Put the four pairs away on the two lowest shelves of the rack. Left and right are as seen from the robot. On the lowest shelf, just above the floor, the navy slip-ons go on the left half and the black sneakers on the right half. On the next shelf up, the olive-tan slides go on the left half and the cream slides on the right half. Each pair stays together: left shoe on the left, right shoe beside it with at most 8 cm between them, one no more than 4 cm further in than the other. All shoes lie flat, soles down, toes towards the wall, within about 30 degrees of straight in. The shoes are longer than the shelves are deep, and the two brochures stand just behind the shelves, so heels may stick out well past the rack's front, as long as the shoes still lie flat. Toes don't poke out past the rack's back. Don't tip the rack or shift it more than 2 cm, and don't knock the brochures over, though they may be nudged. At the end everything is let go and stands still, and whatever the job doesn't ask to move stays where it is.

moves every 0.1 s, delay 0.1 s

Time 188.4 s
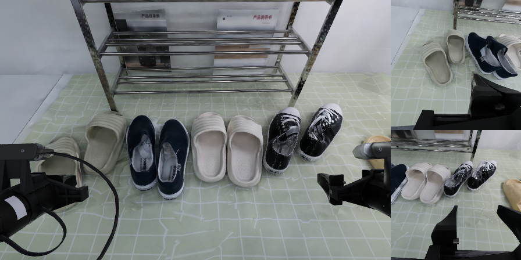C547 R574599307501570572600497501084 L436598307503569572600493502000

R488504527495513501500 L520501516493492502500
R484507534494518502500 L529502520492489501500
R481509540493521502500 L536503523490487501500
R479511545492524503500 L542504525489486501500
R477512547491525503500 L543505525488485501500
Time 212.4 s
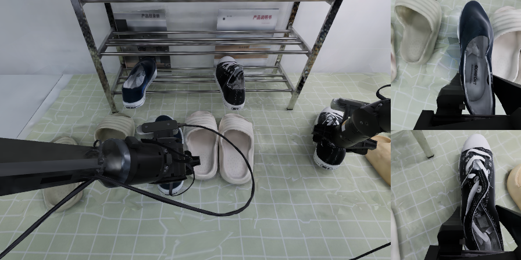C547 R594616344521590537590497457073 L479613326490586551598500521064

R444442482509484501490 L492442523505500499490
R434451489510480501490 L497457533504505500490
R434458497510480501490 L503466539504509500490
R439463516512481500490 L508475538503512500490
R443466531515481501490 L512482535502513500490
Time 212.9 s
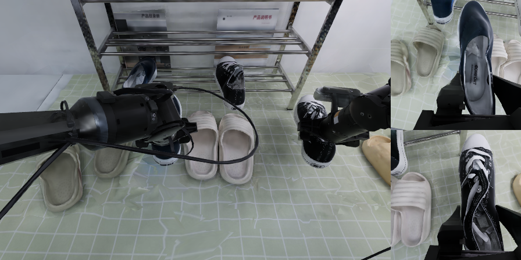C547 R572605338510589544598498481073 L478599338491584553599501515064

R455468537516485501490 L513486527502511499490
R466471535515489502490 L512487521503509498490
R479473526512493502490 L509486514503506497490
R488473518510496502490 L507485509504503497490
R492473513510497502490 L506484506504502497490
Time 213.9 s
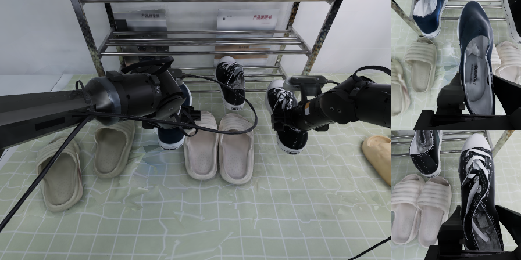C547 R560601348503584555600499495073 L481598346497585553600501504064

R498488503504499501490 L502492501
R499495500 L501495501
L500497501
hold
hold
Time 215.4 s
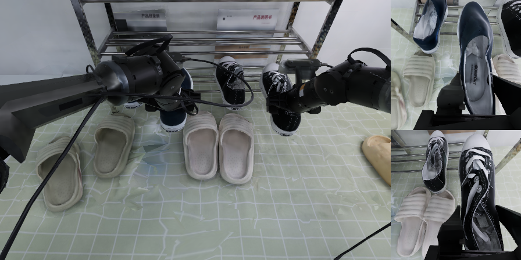C547 R558598364500581559600501498073 L482596364499582557600499504064

R503510563 L498513560497502501490
R503510559498498500490 L498513554497501501490
R503511547 L499514542497501500490
R503513538 L500515533497501500490
R503514527498499500490 L500516522497501499490
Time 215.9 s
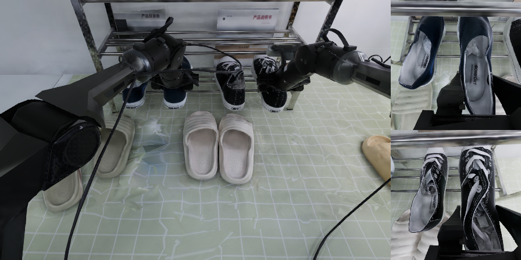C547 R558601387498581558600501501073 L481600387498583556600501502064

R503516521 L501516515
R504515514 L502516509
R504513509 L502514506
R504508505 L503510502
R504504503 L503507500
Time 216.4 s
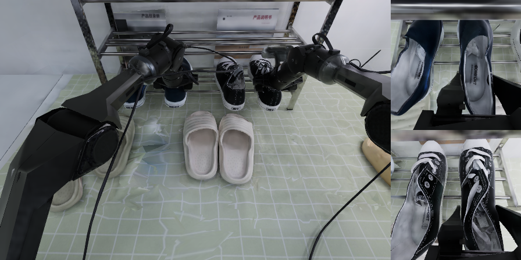C547 R558607393498582557600501502073 L480605392498583555600501501064

R503501503 L502503499
R503500503 L502502499
R503500503 L502502499
R503500502 L502503498
R503501501 L502503498
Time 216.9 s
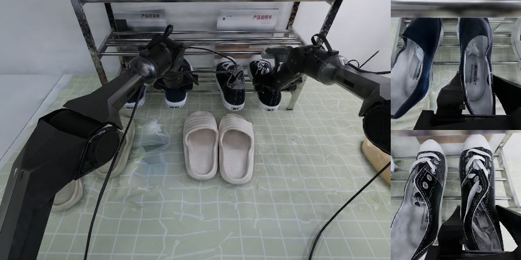C547 R558607393498582557600501502073 L481605392499584555600500501064

R502501500 L501503499
L500502499
hold
hold
hold
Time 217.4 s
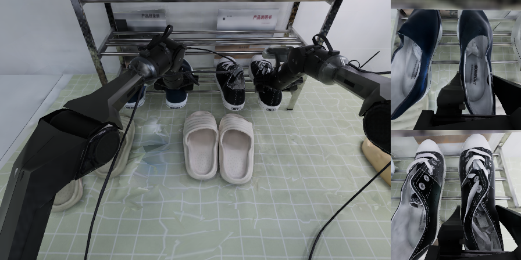C547 R559607393498582557600501502073 L481606392500584554600499501064

R500500500500500500529 L500501500500500501538
R500500500500500500529 L500500500500500501538
R500500500500500500524 L500501500500500500531
R501507497498500500505 L499505498499500501511
R501510495497500500500 L499508498
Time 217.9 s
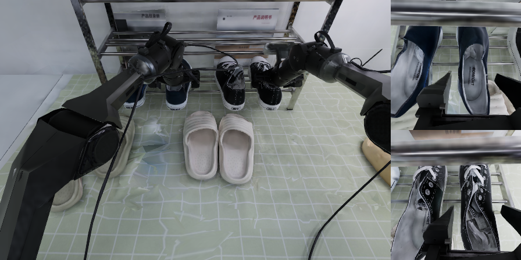C547 R558604395498580560600502502100 L481603393501583556600498501100

R501510496497500500500 L499509498
R501509496497500500500 L499507498
R501504495 L499504496
R501501493 L499501494
R501492488 L499490487
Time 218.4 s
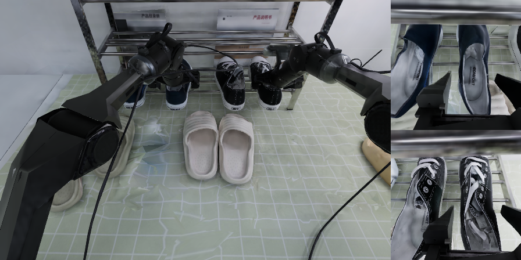C547 R559606394497581558600502502100 L481605392500583555600500501100

R501482484 L499478481
R500474472499501500500 L499473470499500500500
R499473463498502500500 L500476461499501500500
R495483453497504500500 L497488454498502500500
R492493448496505499500 L494497453498502499500
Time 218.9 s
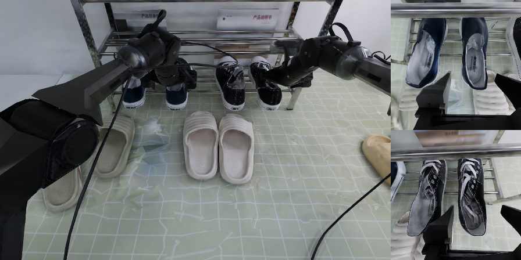C547 R560597383498582557600502500100 L478597380498585553600502501100

R483506443496505499500 L483504453498501499500
R475513442497504499500 L475508453498500499500
R467516442498504500500 L465512454498498498500
R463516442498504500500 L458514455498497498500
R461516442498504500500 L452516455497495498500
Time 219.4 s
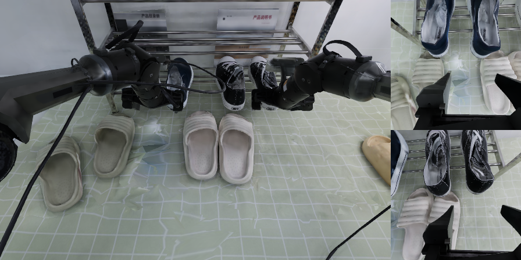C547 R549602358503586551600501493100 L466602359498588548600502500100

R460515442499504500500 L450518453497495498500
R460516442499504500500 L451519450497495497500
R462516442498505499500 L451520448496496497500
R468515447497505499500 L456518450496496497500
R473513452498505498500 L461516454497497498500
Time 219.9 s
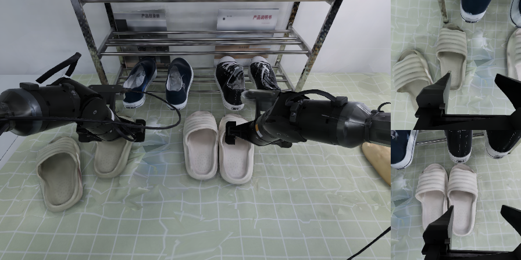C547 R531608334503587549599502489100 L444609337496591542600501507100

R482509465498505498500 L472511466498498498500
R489507475499504498500 L480508476
R496504486500503498500 L491503488
R501503493500502497500 L497501495
R504502497500501497500
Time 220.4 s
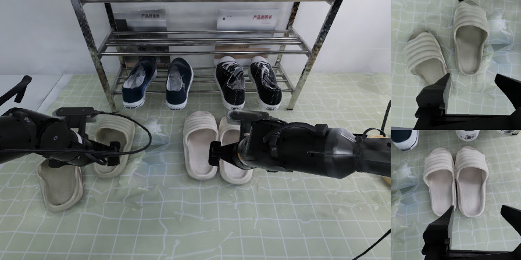C547 R525610325505588548599503485100 L435613327496591540600501508100

R504501498500500497500
R504501498
R504501498
R503501499
R502501499
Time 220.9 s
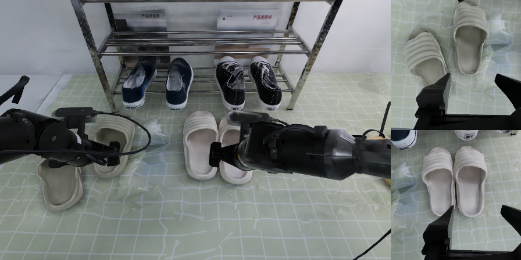C547 R525610324506588548599501486100 L435612327497591541600500508100

hold
hold
hold
hold
R501509503 L500509503
R502518507 L501517507500499499500
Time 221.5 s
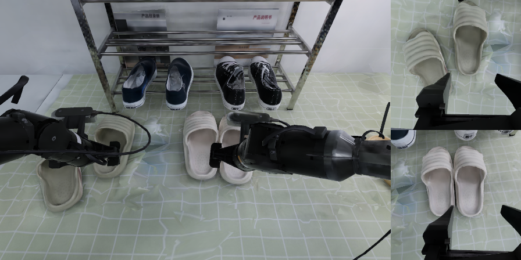C547 R526611324507588548599500485100 L436613327497591541600499509100

R502532512500501499500 L501531512
R501543517 L500543516
R501540516 L500540514
R500533513 L499533511
R499523510 L499522508
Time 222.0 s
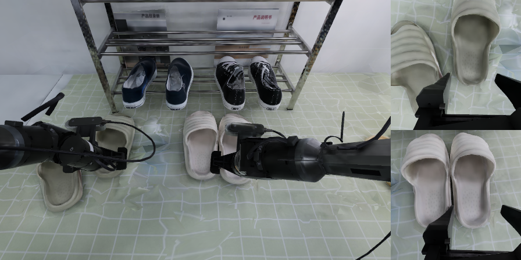C547 R527624328510587548599497485100 L436626332498591541600498510100

R499518507 L499517505
R500512505 L499511502
R500507503 L499507501
R499504502 L499505500
R499503501 L499504499
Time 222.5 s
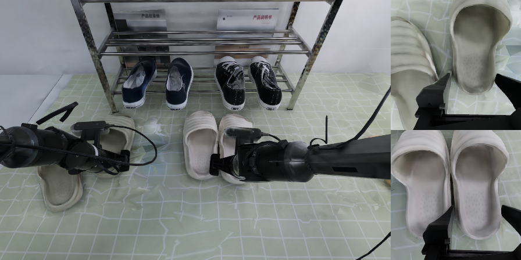C547 R527628330509587548599498485100 L436629334498591542600498510100

R500503501 L499504499
R500504501 L499504499
R500503501 L500503499
R500503500
R500501500
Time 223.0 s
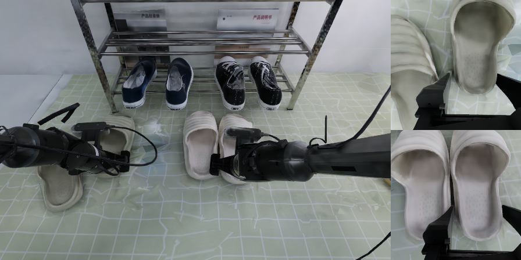C547 R527628330509587548599499485100 L436630333497591541600498510100

hold
hold
hold
R500500500500500500460 L500500500499500500460
R500501500500500500460 L500501500499500500460
R500500500500500500460 L500500500500501500460
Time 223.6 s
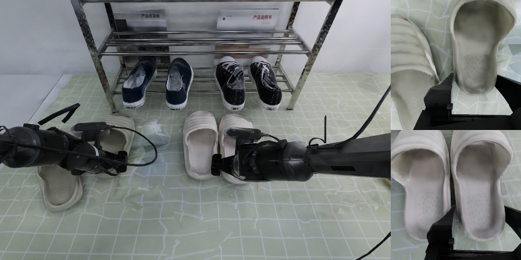C547 R527629330508588548599499485092 L436630333497591541599498510084

R500500500500500500460 L500500500500501500460
R500495501501499500460 L500496501500501500460
R500490501 L501491501500502500460
R501480497499501500490 L498480498500498499490
R501471493498502501490 L495470495500494499490
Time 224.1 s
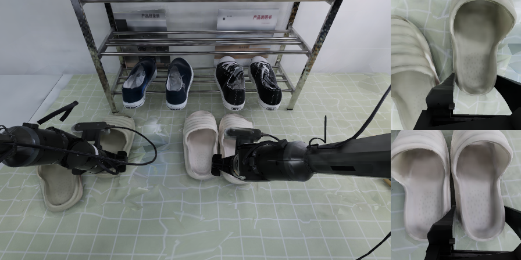C547 R527628330508588547599498486092 L436629332498592539600499508083

R510456479494508504490 L495450493503485497490
R516446467491513506490 L496435492507479495490
R522433466495509505490 L506428493513478495490
R526427470500502502490 L517428494517482497490
R527422485509491499490 L530429499519490500490
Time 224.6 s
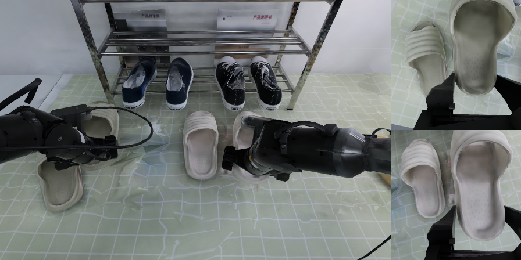C547 R534608320509591540597502474092 L437608328492589545595493531083

R528422497514484496490 L537429504520495502490
R530429514514482495490 L547434512516505503490
R533435528514483496490 L554440519511512504490
R536440541510487497490 L558446523506519506490
R535444546507490500490 L560453524502522508490
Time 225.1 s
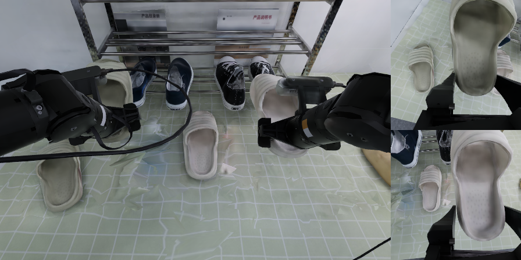C547 R549583325506585553600498493092 L457584334493579561597491523083

R531451546505492502490 L555462521500521508490
R528460544503493502490 L550468517500519506490
R521473534502495501490 L537478512500514504490
R514481524501496501490 L527484508500511503490
R506488513502497501490 L515490504501506502490
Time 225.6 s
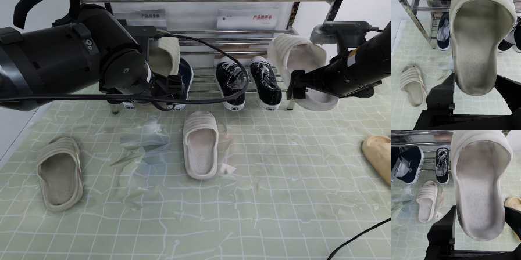C547 R562570341501583555600499499092 L475573342501580561600500498083

R500490507502498501490 L507492501501503500490
R497490504502498501490 L503493500
R497490503503499501490 L502492500
R497490503503499501490 L502491501
R497490503503499502490 L502491501
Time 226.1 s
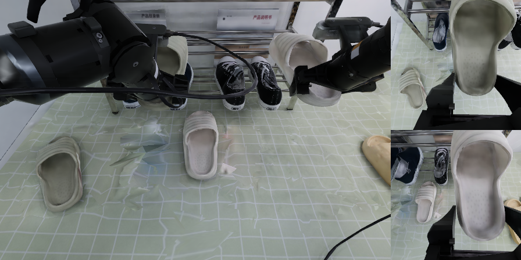C547 R562570342501584554600499500092 L477573342501580560600501496083

R497491502503499502490 L502493501
R498493501 L501495500
R499495501 L501497499
R500496501 L501497499
R500496501 L500497500
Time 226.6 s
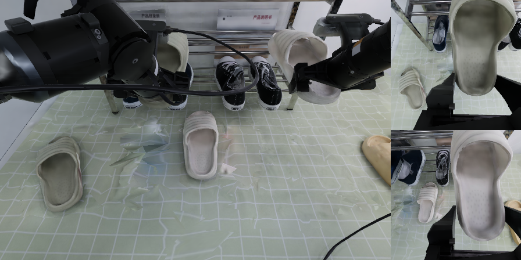C547 R562569342499583555600500501092 L477572342502580560600500496083

R500497501 L500498500
R500497500
R500498500
hold
hold
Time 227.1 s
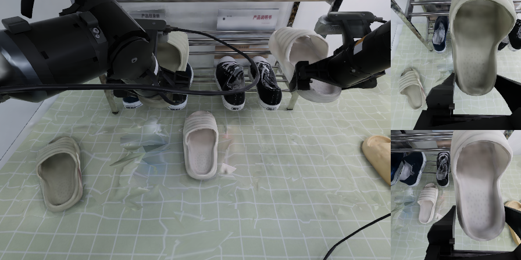C547 R562568342499583556600500501092 L477572342503579561600500496083

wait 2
R500501509 L501500510
R500501518 L502501520501500500490
R500503538 L504503541502499500490
R499507553499501499490 L505508559502498500490
R499509564 L507509570502498500490
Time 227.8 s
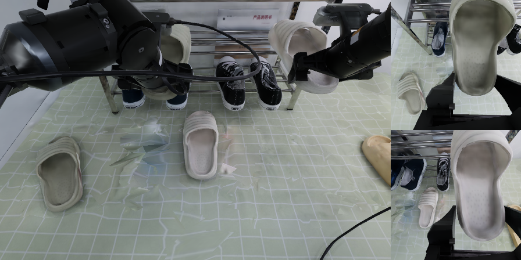C547 R562567352499581558600501501092 L479571352502578563600500496083

R499510567499501499490 L507509573502498500490
R500511561 L507508566
R501512555 L504509559500498500490
R501514543497500500490 L502511545
R500515533496500500490 L500513535498498500490
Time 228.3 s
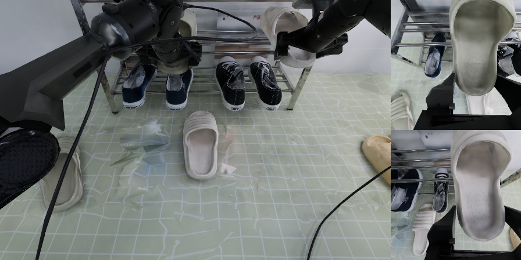C547 R562568379500580560600500500092 L483573379501576565600499499083

R500517523496500500490 L499515524497498501490
R500519517496500500490 L498516518497499501490
R500519511496500499490 L497516513
R500519508497500499490 L496515510
R500515503497500499490 L496511507
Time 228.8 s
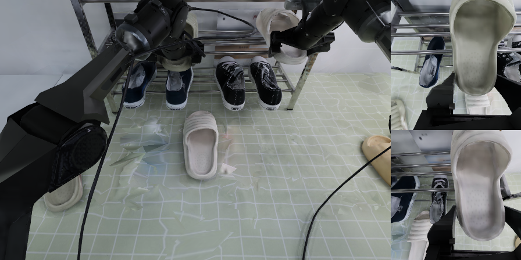C547 R562573387500581559600501500092 L484578386500577564600501499083

R500510501 L497507504
R500508500 L497504503
R500507500 L497503503
R500507500 L497503503
R500507500 L497503503
R500506500 L498503503
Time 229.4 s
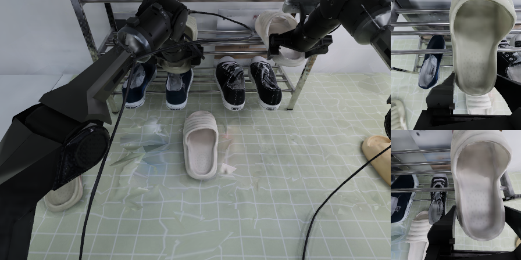C547 R562575387500581558600500500092 L483579387500577563600501500083

R500505500 L499502502
R500503499
hold
hold
hold
R500501499499500500514 L501499500500500499518
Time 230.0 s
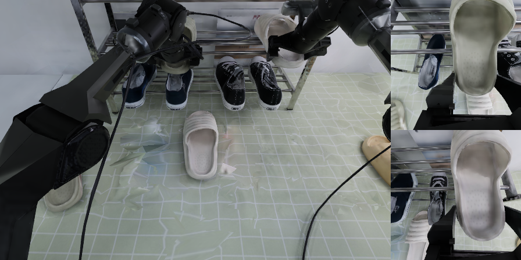C547 R562576388500582557600500500092 L483580387500578563600501500083

R500500499500500500510 L500499500500500499518
R500500499500500500508 L500500500500499500516
L499502499
L499503498
L499505498
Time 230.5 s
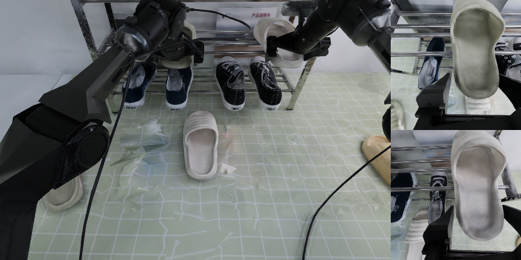C547 R562576387500582557600500500100 L483578388501576565600499500100

L499506498
R500497498 L498502496
R499494496 L498498494
R500487491 L498487486
R500481487 L499477478
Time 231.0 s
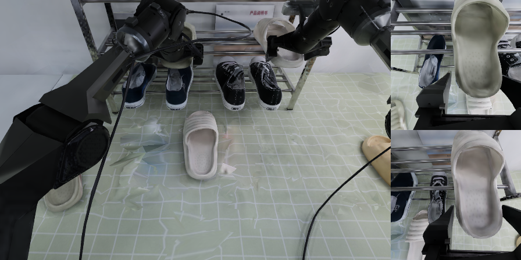C547 R562574387500582558600500500100 L482579386499578563600501500100

R496481478499501500500 L500474465501498499500
R493485471498502500500 L501479456501496499500
R486495463498504501500 L495492451500493499500
R480502459499505501500 L490502450499491499500
R473511459500504501500 L477512451497490499500
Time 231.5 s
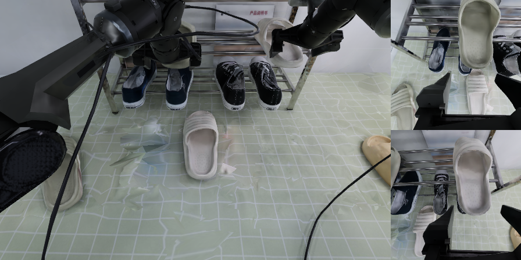C547 R559568374501582557600500497100 L479574368494579560600501508100

R468516461501504501500 L468518452496490498500
R462525463 L460523453495490497500
R457532465501501501500 L455526455495490497500
R453538467502499500500 L451528455495490497500
R451540468502498500500 L449530455495490497500
